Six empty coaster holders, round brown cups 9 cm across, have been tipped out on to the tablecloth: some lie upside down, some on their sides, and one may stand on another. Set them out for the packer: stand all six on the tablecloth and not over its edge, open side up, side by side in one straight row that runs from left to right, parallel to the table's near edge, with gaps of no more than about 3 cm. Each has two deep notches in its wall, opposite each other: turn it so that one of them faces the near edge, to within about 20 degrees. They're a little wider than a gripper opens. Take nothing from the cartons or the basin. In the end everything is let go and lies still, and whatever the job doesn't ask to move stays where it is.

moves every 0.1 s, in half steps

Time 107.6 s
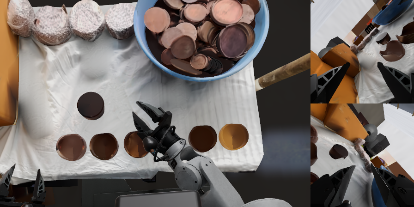C575 R485734313433520572537425555047e577714202 L409739271504521598570569483079e445676158

R384498499528440465500e512540623
R408512500527446461500e513528621
R434524504526452456500e513516618
R457532511526460455500e513506611
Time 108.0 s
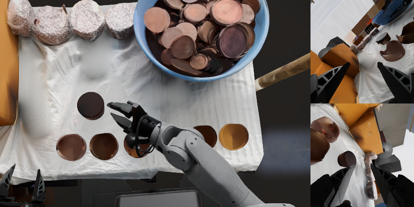C575 R468738313418531548494412546047e579719225 L409739271504521598570569483079e445676158

R478536518526466456500e511496601
R493538523523472458500e510492588
R506534528521478461500e508488575
R511526527515484468500e507488561
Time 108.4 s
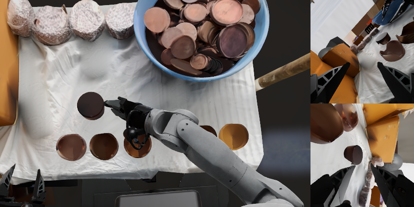C575 R467745317421548538461413529047e581718241 L409739271504521598570569483079e445676158

R511520525511490476500e505488544
R509512516507494485500e502492527
R505506505503496495500e502496511
R502504500
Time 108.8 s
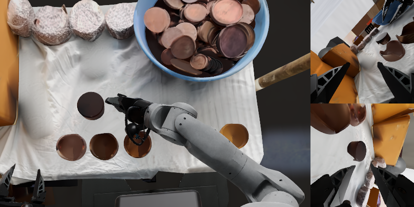C575 R468747320424553537453415524047e581717247 L409739271504521598570569483079e445676158

hold
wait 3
R493510505
R486518507
R480522508
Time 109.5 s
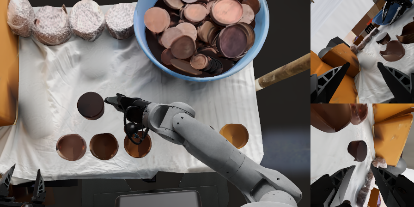C575 R467749321424553537453415524047e580717247 L409739271504521598570569483079e445676158

R480522508500500498500
R482518506
R482516508
R481520510
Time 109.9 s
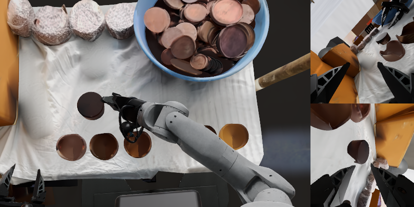C575 R463753323424553538452415523047e576718249 L409739271504521598570569483079e445676158

R482522508
R482522508
R482518506
R480516508
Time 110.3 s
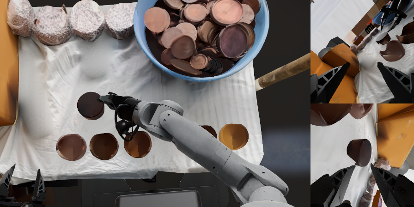C575 R460757324424553538452415524047e572719250 L409739271504521598570569483079e445676158

R477516509
R477516511
R477516509
R482512508
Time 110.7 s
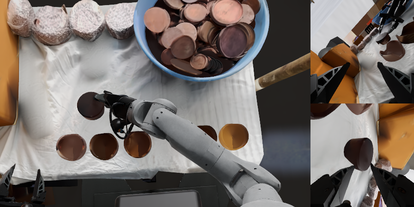C575 R456760326424553538452415524047e568719252 L409739271504521598570569483079e445676158

R487508505
R489506506
R491498502500500500482
R494490501502500498482
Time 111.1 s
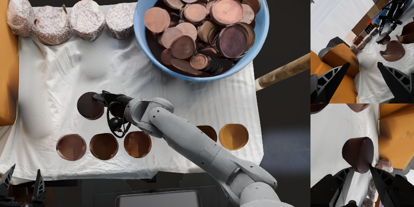C575 R454761327424553538452415523036e566720253 L409739271504521598570569483079e445676158

R491484502502500500485
R489482504500500500492
R487480505498500500489
R484480507500500500491
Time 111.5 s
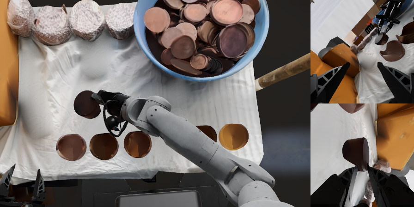C575 R451757328424553538452415523025e565719255 L409739271504521598570569483079e445676158

R483480511500500500474
R483482511500500500477
R490480506500500500483
R495468503500500500483
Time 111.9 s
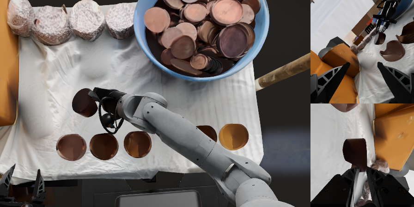C575 R449754329425554537451416523017e562719256 L409739271504521598570569483079e445676158

R498456502500500500483
R497454503
R497470503467526519490
R497486503433550537490
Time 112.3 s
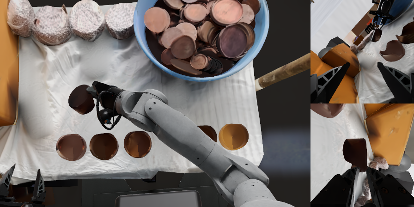C575 R449747330425554538462417542017e560720255 L409739271504521598570569483079e445676158

R499498496419556542490
R500498498419558542490
R500498500454534525490
R498498500486508507490
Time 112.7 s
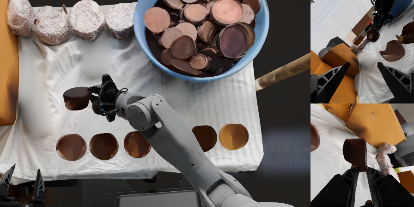C575 R449748329425554538497439579017e550723245 L409739271504521598570569483079e445676158

hold
hold
R500496500
R500496500
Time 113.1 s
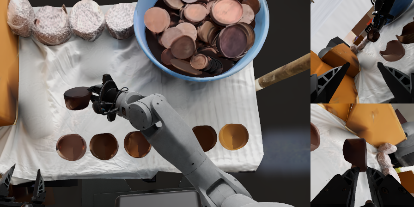C575 R449748329425554537497440580017e550723245 L409739271504521598570569483079e445676158

R498496498500502502490e501500496
R499498494497502505490e502502492
R499498485494500509490e505502487
R500498482491502512490e510504482
